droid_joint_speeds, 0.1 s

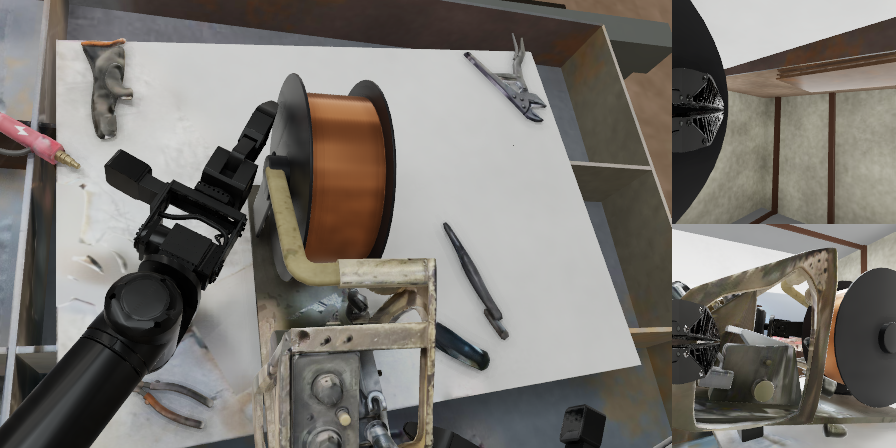R joints -20 -78 102 -130 -115 -25 42, 188 -80 179, 53 85 -5, -2 -5 -100, 0. L joints -22 29 -43 -87 125 -7 -4, 619 65 174, 88 -46 -8, 8 -3 100, 0. Camera 166 195 850, 37 -27 -89, -9 -96 26

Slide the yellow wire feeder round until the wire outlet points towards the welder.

[0.05, 0.05, 0.03, -0.02, 0.05, -0.13, -0.02, 1.00, -0.03, 0.00, -0.04, 0.03, 0.00, 0.05, -0.04, 1.00]
